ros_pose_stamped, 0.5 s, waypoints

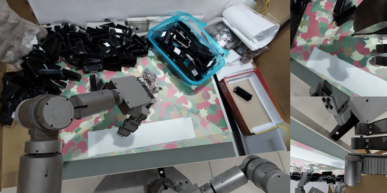R 207 -32 -10, 60 19 -77, 10 -98 -16, 17, tips -60 -76 128, -63 -103 127, -35 -108 115, -6 -90 64. L 428 65 67, -44 34 -83, 71 -43 -56, 122, tips -61 50 146, -92 188 127, -70 212 123, -11 105 33. Camera 276 105 655, 34 -17 -92, -12 -98 13
right_pose: {position: {x: 0.2066, y: -0.0320, z: -0.0098}, orientation: {x: -0.942, y: -0.023, z: -0.322, w: 0.093}}
right_gripper: {position: 0.0170}
right_thumb: {thumb_x: -0.0595, thumb_y: -0.0761, thumb_z: 0.1283}
right_index: {index_x: -0.0633, index_y: -0.1027, index_z: 0.1267}
right_middle: {middle_x: -0.0347, middle_y: -0.1076, middle_z: 0.1153}
right_ring: {ring_x: -0.0056, ring_y: -0.0903, ring_z: 0.0645}
left_pose: {position: {x: 0.4284, y: 0.0653, z: 0.0672}, orientation: {x: -0.836, y: -0.464, z: 0.115, w: 0.268}}
left_gripper: {position: 0.1217}
left_thumb: {thumb_x: -0.0613, thumb_y: 0.0503, thumb_z: 0.1459}
left_index: {index_x: -0.0922, index_y: 0.1879, index_z: 0.1274}
left_middle: {middle_x: -0.0695, middle_y: 0.2125, middle_z: 0.1226}
left_ring: {ring_x: -0.0108, ring_y: 0.1048, ring_z: 0.0331}

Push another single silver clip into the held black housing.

right_pose: {position: {x: 0.2063, y: -0.0320, z: -0.0099}, orientation: {x: -0.941, y: -0.020, z: -0.325, w: 0.093}}
right_gripper: {position: 0.0154}
right_thumb: {thumb_x: -0.0590, thumb_y: -0.0759, thumb_z: 0.1283}
right_index: {index_x: -0.0631, index_y: -0.1023, index_z: 0.1264}
right_middle: {middle_x: -0.0346, middle_y: -0.1073, middle_z: 0.1150}
right_ring: {ring_x: -0.0056, ring_y: -0.0901, ring_z: 0.0639}
left_pose: {position: {x: 0.4298, y: 0.0634, z: 0.0642}, orientation: {x: -0.837, y: -0.463, z: 0.117, w: 0.267}}
left_gripper: {position: 0.1237}
left_thumb: {thumb_x: -0.0609, thumb_y: 0.0505, thumb_z: 0.1458}
left_index: {index_x: -0.0922, index_y: 0.1878, index_z: 0.1274}
left_middle: {middle_x: -0.0689, middle_y: 0.2114, middle_z: 0.1230}
left_ring: {ring_x: -0.0111, ring_y: 0.1048, ring_z: 0.0322}
